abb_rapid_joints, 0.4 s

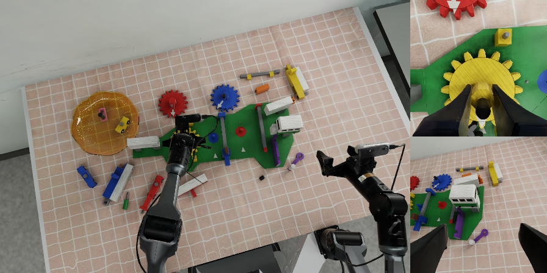R joints -17 49 -45 19 46 -16, 253 -318 257, 73 2 -69, -10 -99 -14, 90. L joints -24 128 -100 3 50 -16, 461 87 39, 26 -5 -97, -19 -98 0, 24. Camera 167 97 1180, 25 -7 -97, -27 -96 0
T_ROB_R: MoveAbsJ [-16.7,48.9,-45.2,19.3,46.1,-15.9], vmax, fine, tool0;
T_ROB_R: g_MoveTo 89.7;
T_ROB_L: MoveAbsJ [-24.3,127.9,-100.2,3.0,49.6,-16.2], vmax, fine, tool0;
T_ROB_L: g_MoveTo 23.8;

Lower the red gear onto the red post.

T_ROB_L: MoveAbsJ [-24.3,127.9,-100.1,3.0,49.3,-16.2], vmax, fine, tool0;
T_ROB_L: g_MoveTo 41.3;
